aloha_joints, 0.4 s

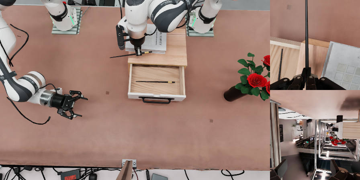R joints -24 50 34 -97 84 117 36, 697 -240 206, 22 97 0, -97 22 1, 89. L joints -28 18 -26 -99 11 115 23, 399 34 266, 1 3 -100, -99 -15 -2, 7. Camera 880 23 1045, -32 0 -95, -1 100 1
[-0.490, 0.319, -0.449, -1.732, 0.185, 1.999, 0.404, 0.07, -0.425, 0.875, 0.597, -1.691, 1.467, 2.049, 0.632, 1.00]

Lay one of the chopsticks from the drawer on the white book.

[-0.563, 0.246, -0.489, -1.756, 0.129, 1.966, 0.160, 0.00, -0.425, 0.875, 0.597, -1.691, 1.467, 2.049, 0.632, 1.00]
